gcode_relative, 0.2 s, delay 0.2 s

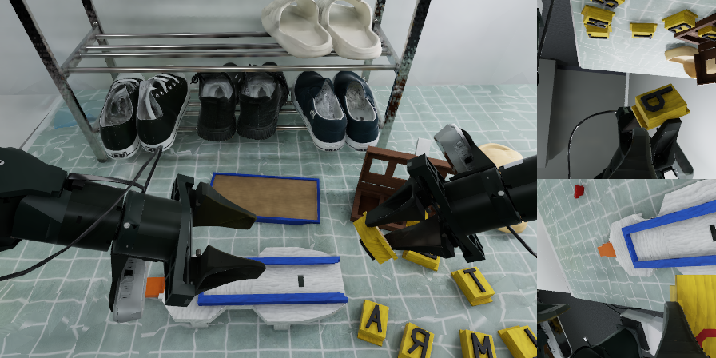R 233 -106 198, 15 73 -67, -31 -61 -73, 35. L 196 59 223, 11 -87 -49, 99 15 -4, 58. Camera 2 35 527, 69 0 -72, -1 -100 0

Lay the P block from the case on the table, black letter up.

T1 G91 G1 X-7.4 Y23.7 Z1.2 A4.6 B0.7 C1.8 S0.0
T2 G91 G1 X-6.3 Y5.3 Z-1.6 A-2.0 B3.7 C3.5 S57.8
